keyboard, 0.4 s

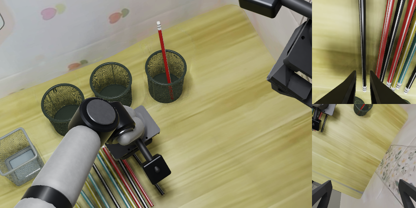R 178 459 282, -11 95 29, 52 -20 83, 89. L -54 838 303, -4 100 6, -82 0 -57, 18. Camera 872, 0 90 43, 100 0 0

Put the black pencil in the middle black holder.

L> f3 k1 q1
